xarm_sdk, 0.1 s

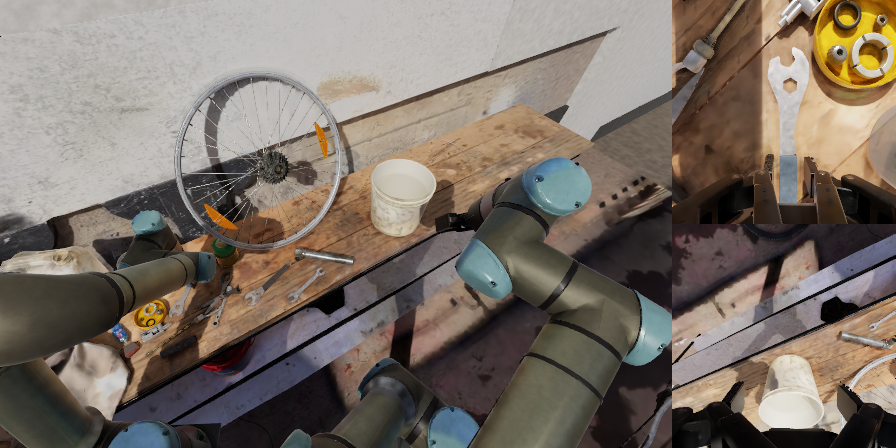R 370 -357 420, 48 -1 -88, -1 100 -2, 87. L 485 397 15, 0 0 -100, 23 97 0, 32. Camera -71 -55 980, 63 -3 -77, -4 -100 1
right.set_servo_cartesian([369.8, -357.0, 420.2, -179.0, 28.7, -178.7])
right.set_gripper_position(846)
left.set_servo_cartesian([485.2, 397.1, 14.8, -179.9, 0.0, 166.5])
left.set_gripper_position(313)

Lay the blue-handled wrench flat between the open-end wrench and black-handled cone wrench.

right.set_gripper_position(847)
left.set_servo_cartesian([485.2, 397.1, 14.8, -179.9, -0.1, 166.6])
left.set_gripper_position(4)
